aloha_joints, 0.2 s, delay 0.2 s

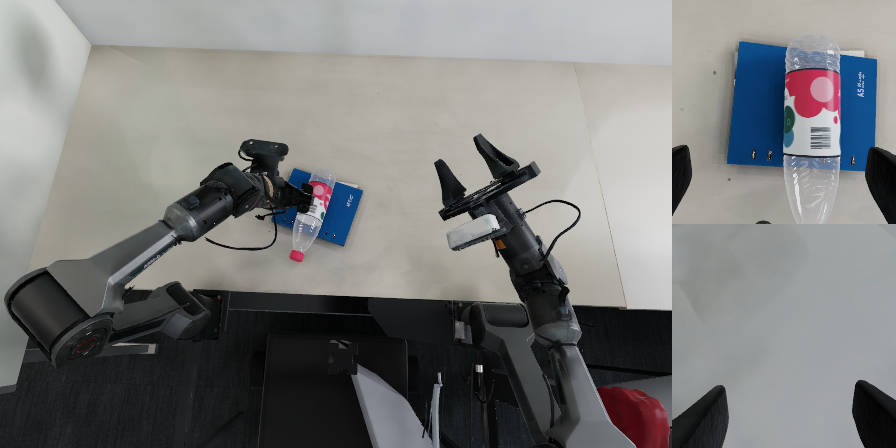R joints 0 42 -16 -48 -50 -11, 232 -173 368, 80 56 23, 16 -55 82, 67. L joints -40 76 -48 6 43 -31, 241 124 172, 35 -19 -91, -22 -97 12, 99. Camera -41 15 878, 29 0 -96, 3 -100 1
[-0.706, 1.319, -0.837, 0.111, 0.752, -0.547, 1.00, -0.006, 0.729, -0.272, -0.841, -0.864, -0.200, 0.67]

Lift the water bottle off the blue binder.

[-0.790, 1.472, -0.937, 0.124, 0.809, -0.618, 1.00, 0.012, 0.817, -0.297, -0.895, -0.888, -0.283, 0.66]
